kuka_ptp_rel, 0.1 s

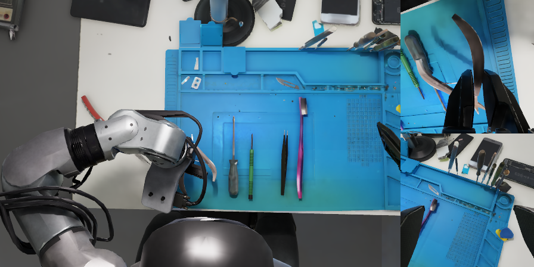R joints -9 -47 -48 -39 9 81 76, 240 -272 201, 73 34 -60, 40 -92 -4, 82. L joints -68 53 -67 -18 18 -38 -82, 166 59 65, -15 -11 -98, 28 95 -15, 9. Camera 154 10 865, 8 3 -100, 4 -100 -3

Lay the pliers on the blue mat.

R: GRIP(81.8)
L: PTP_REL {A1 -0.69, A2 -0.77, A3 -1.27, A4 0.75, A5 1.34, A6 -2.03, A7 1.40}
L: GRIP(0.0)
